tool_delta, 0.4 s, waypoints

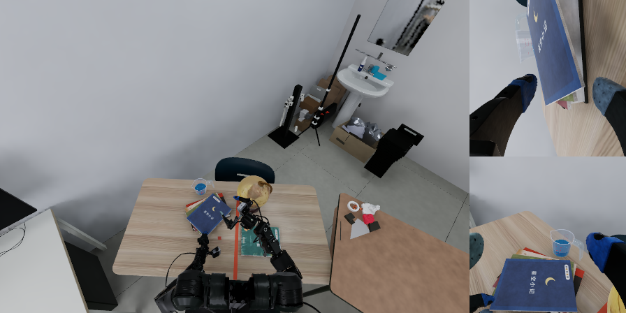R -4 920 423, -77 5 64, 64 -2 77, 93. L -131 1185 360, 10 33 94, -5 94 -33, 50. Camera 1253, 2 79 62, 100 -3 0

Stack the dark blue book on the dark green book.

L502485516505500499477
